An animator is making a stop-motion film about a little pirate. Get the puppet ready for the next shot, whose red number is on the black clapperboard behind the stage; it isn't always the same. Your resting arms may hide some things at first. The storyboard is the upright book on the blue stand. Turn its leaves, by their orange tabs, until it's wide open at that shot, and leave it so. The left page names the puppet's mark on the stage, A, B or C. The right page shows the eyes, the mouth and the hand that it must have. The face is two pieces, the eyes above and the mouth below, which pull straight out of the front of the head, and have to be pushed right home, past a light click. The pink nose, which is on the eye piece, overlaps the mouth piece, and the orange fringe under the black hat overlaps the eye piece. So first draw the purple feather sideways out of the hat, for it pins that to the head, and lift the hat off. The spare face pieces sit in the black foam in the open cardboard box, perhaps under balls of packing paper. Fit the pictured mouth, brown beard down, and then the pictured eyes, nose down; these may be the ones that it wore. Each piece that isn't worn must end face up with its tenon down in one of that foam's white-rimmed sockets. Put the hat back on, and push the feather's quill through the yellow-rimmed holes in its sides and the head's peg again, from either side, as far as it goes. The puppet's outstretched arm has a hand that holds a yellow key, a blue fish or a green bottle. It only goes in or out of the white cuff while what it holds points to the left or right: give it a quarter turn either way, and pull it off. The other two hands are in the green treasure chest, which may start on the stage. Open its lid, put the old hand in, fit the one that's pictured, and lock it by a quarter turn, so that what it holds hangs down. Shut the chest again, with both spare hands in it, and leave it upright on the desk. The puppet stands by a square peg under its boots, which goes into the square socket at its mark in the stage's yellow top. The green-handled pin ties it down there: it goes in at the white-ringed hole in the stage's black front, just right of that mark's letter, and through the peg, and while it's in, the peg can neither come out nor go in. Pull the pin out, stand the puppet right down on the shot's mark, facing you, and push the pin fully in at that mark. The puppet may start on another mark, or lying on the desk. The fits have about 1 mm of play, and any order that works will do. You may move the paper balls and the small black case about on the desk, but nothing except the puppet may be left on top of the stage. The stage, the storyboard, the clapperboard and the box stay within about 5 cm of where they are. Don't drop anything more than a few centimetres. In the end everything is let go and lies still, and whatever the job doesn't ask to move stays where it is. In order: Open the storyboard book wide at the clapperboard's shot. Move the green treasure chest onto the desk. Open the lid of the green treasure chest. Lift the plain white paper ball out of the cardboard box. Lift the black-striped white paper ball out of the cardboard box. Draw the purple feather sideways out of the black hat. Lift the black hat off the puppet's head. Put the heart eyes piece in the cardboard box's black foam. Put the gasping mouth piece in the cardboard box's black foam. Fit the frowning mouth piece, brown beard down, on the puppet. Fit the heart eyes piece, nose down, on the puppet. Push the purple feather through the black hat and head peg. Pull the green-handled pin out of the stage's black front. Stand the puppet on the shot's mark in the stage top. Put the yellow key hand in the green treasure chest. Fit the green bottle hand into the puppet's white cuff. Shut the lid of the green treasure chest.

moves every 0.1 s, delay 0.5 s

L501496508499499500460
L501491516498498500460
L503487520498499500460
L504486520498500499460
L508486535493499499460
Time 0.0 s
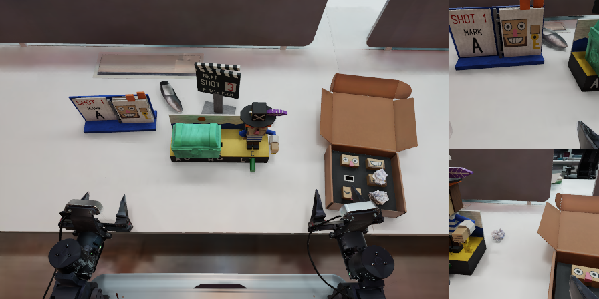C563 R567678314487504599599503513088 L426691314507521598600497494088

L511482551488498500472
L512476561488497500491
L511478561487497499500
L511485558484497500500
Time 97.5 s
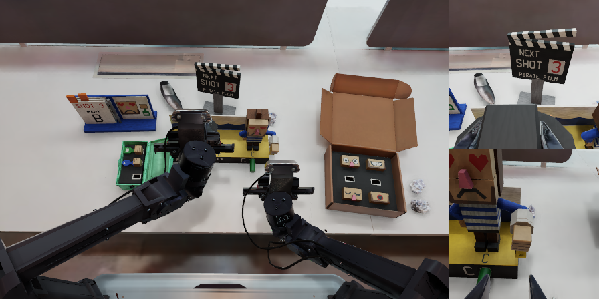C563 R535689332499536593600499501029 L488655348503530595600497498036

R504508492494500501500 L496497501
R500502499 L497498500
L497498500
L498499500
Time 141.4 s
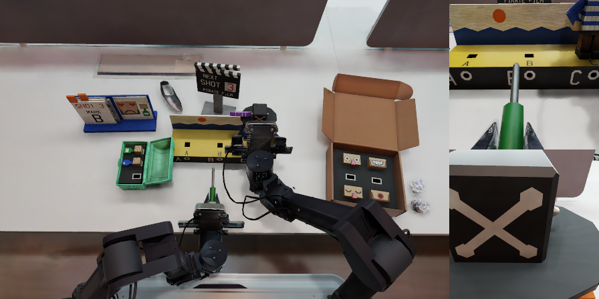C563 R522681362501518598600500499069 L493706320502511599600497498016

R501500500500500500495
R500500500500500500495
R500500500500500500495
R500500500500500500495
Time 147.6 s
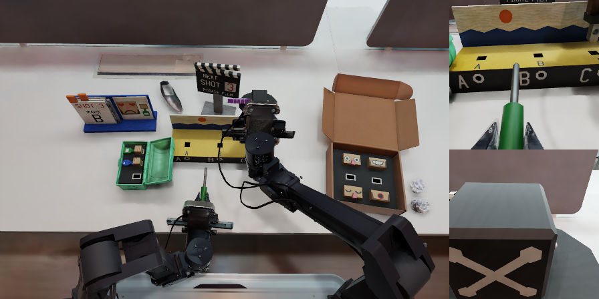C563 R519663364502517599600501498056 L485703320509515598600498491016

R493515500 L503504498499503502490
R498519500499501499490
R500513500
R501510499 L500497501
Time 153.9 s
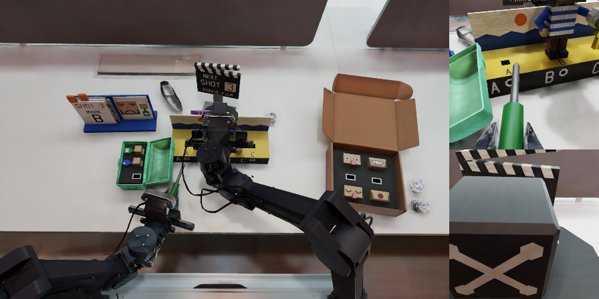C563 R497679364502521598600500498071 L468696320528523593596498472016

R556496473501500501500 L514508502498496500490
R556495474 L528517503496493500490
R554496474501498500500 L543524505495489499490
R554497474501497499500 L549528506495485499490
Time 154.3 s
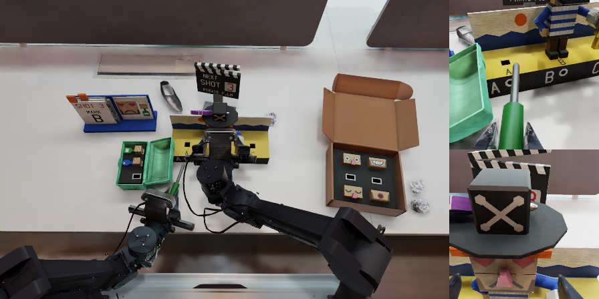C563 R500676350500521598600500500071 L468696320528523593596498472016

R553498474 L549531505495484500490
R553500474 L543532504494484501490
R553503473498497498500 L525523512496488501490
R553504473498497498500 L510514519497493501490
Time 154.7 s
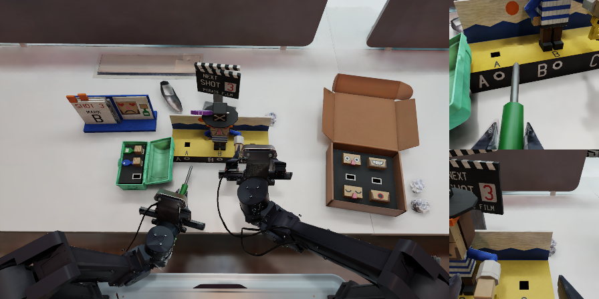C563 R521674340501521598600501499071 L476702320523527593597499477016

R552505473498496497500 L499505516499495500490
R550507473497496497500 L499501506
R540508477496495497500
R531510481496495497500
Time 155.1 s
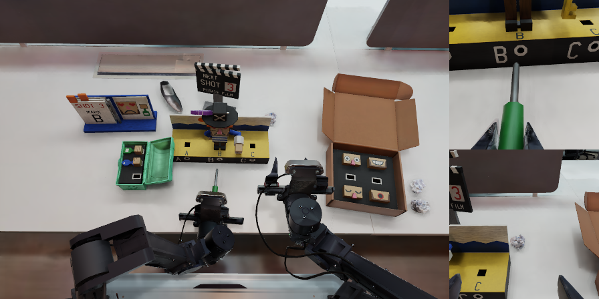C563 R541672331499518598600503500071 L495711323509532594600498492016

R514510489496495498500
R500508496497495499500
R495505499498497499500
R498502500
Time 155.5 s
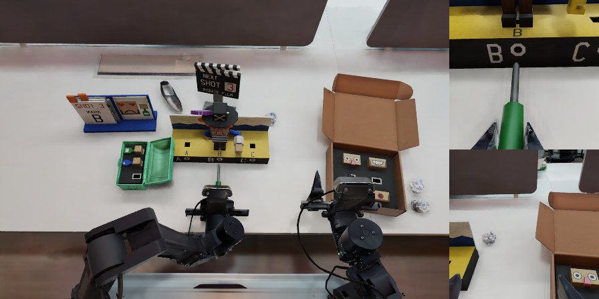C563 R564669321499517599600504500071 L497715328503534594600497498016

R500502500
hold
hold
hold
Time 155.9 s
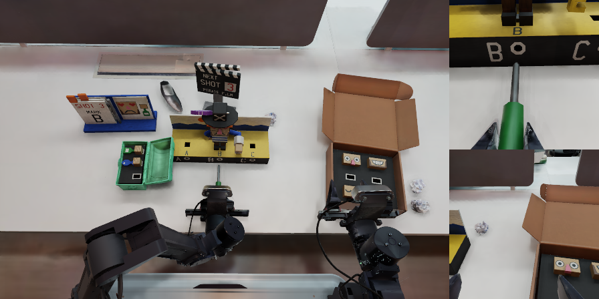C563 R572671317496520598600503503071 L497715328502535594600498498016

hold
L502495505505500499490
L504491510509499497490
L503493512507500498490
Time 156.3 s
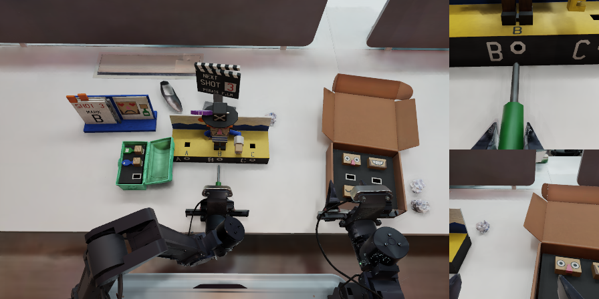C563 R572671316496520598600503504071 L497715327502535594600498498016

L500497512
L500500512501501501490
L501500511
L502499507
L501499503
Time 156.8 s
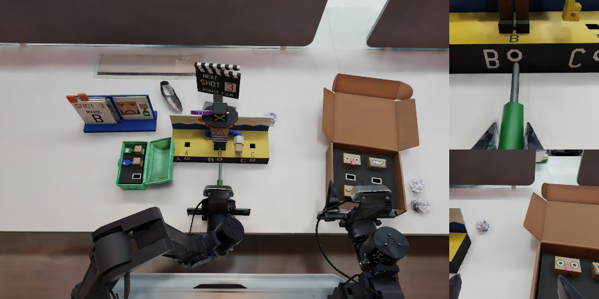C563 R572672316496520598600503504071 L498714329503530595600497498016

hold
hold
L502500506
L503500511
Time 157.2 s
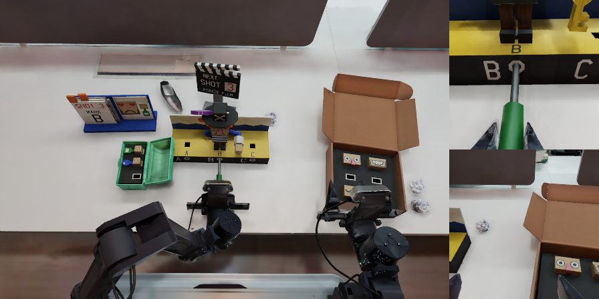C563 R572672316496521598600503504071 L497714333502528596600497498016

L502500514
L502500514
L502500514
L502500514
L502500514
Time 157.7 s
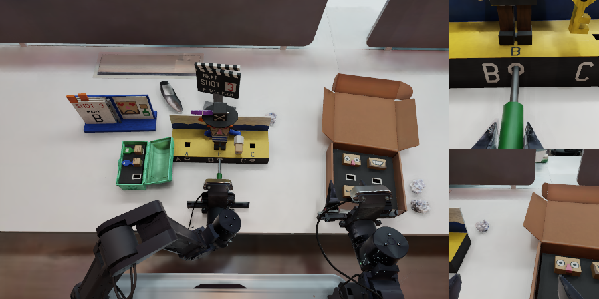C563 R572672316496521598600503504071 L498714335502528596600497498016

L501501514
L501501514
L500501514499501501490
L500501509
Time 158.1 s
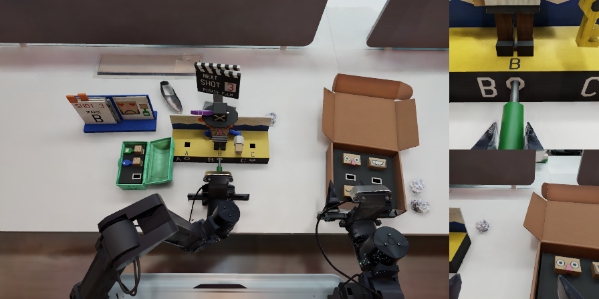C563 R572672316496521598600503504071 L498714340502527596600497499016

L500502504
L500502504
L500502504
L500502503
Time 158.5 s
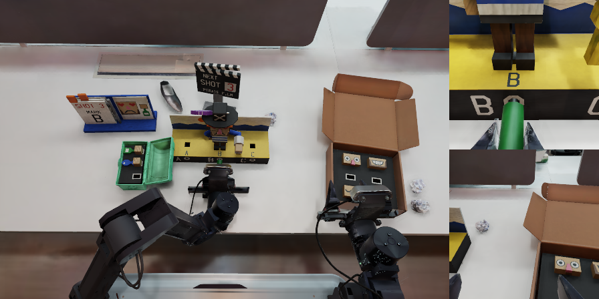C563 R572672316496521598600503504071 L498714345502527596600497498016

L500502504
L500501504
L500502504
L500502504
L500501504
L500502503
L500502504
L500501504
L500502503
L500502504
L500501504500501500517
L500502503500501500517
L500501503500501500513
hold
L502499499
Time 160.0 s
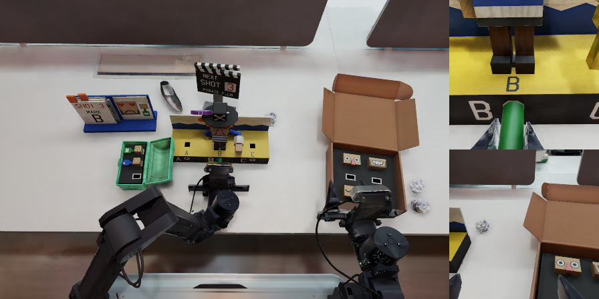C563 R572672316496521598600503504071 L498714346502528596600498499016

hold
hold
L499496488500499500500
L498492476499499501500
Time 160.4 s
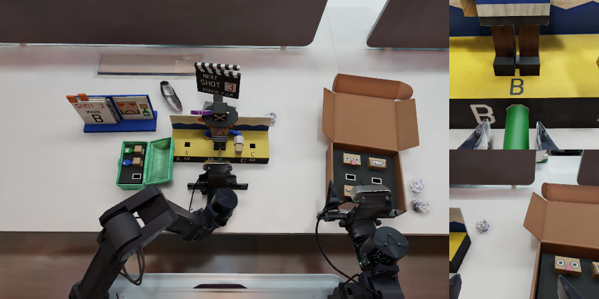C563 R572672316496521598600503504071 L497715347502528596600498499031

L502483472500499500506
L506476476501499499506
L514465483
L521456487501498500500
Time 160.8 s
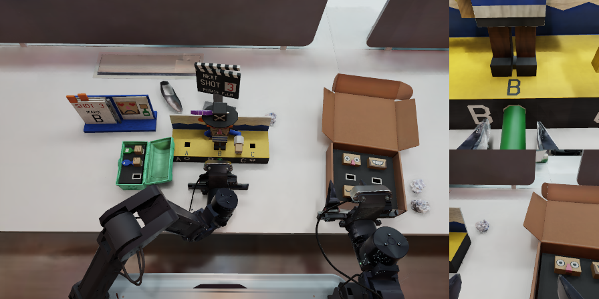C563 R572672316496521598600503504071 L498714347503528596600498498031

L523454491501498501500
L521459493500498503500
L511478509500498503500
L503493523
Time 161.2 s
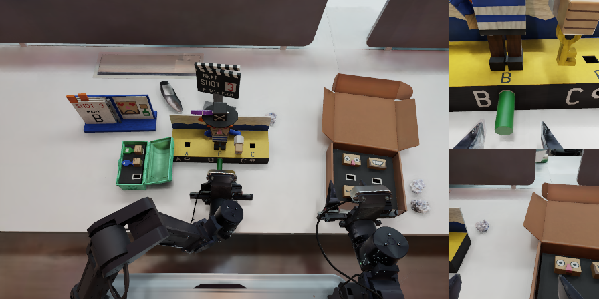C563 R572672316496521598600503504071 L501707338504527596600498497036

L498502520
L499502508
hold
hold
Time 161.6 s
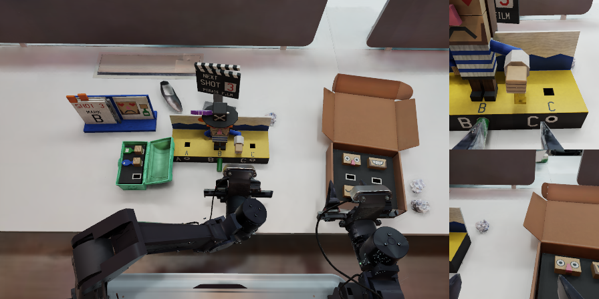C563 R572672316496521598600503504071 L511690335504525597600497497036

hold
hold
hold
hold
